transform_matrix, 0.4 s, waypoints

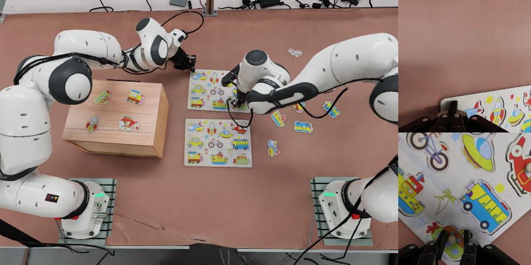R 430 -139 19, 1 0 -100, 67 -74 0, 29. L 615 88 20, -1 -50 -86, -1 -86 50, 0. Camera -52 39 1041, 31 2 -95, 0 -100 -2
right matrix: 0.738 0.675 0.009 0.430 0.675 -0.738 0.002 -0.139 0.008 0.004 -1.000 0.019; gripper: 0.029
left matrix: 1.000 -0.006 -0.007 0.615 -0.008 -0.863 -0.505 0.088 -0.003 0.505 -0.863 0.020; gripper: 0.000

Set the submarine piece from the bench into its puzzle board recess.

right matrix: 0.800 0.600 0.000 0.424 0.600 -0.800 0.002 -0.168 0.001 -0.002 -1.000 0.066
left matrix: 1.000 -0.010 -0.009 0.614 -0.013 -0.868 -0.496 0.088 -0.002 0.496 -0.868 0.006
